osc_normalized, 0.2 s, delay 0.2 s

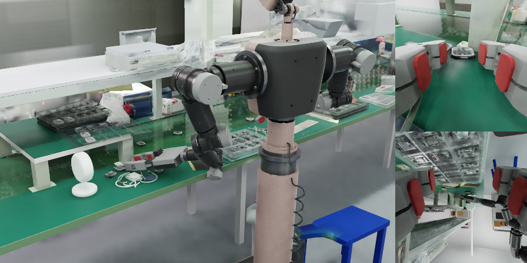R 380 -291 119, 16 79 -59, -98 20 -1, 105. L 557 352 23, 81 51 -27, 53 -85 0, 62. Base. Camera -1150 1215 860, 76 -55 -34, -58 -81 0

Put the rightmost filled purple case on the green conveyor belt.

[0.000, 0.000, 0.000, 0.000, 0.000, 0.000, -0.98, 0.030, 0.012, 0.002, 0.002, -0.002, -0.005, -0.16, 0.000, 0.000, 0.000]
